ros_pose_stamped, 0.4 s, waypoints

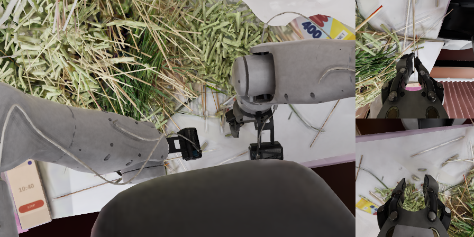R 300 -169 67, -26 2 -96, 5 100 0, 45. L 249 68 63, -1 0 -100, -100 -7 1, 1. Camera 185 10 1033, 16 -2 -99, -15 -99 0
right_pose: {position: {x: 0.2999, y: -0.1694, z: 0.0668}, orientation: {x: -0.023, y: -0.991, z: -0.005, w: 0.133}}
right_gripper: {position: 0.0451}
left_pose: {position: {x: 0.2489, y: 0.0682, z: 0.0625}, orientation: {x: 0.730, y: -0.683, z: -0.005, w: 0.005}}
left_gripper: {position: 0.0008}

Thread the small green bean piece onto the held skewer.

right_pose: {position: {x: 0.2960, y: -0.1543, z: 0.0534}, orientation: {x: -0.020, y: -0.991, z: -0.004, w: 0.133}}
right_gripper: {position: 0.0444}
left_pose: {position: {x: 0.2477, y: 0.0935, z: 0.0602}, orientation: {x: 0.719, y: -0.695, z: -0.007, w: 0.001}}
left_gripper: {position: 0.0000}
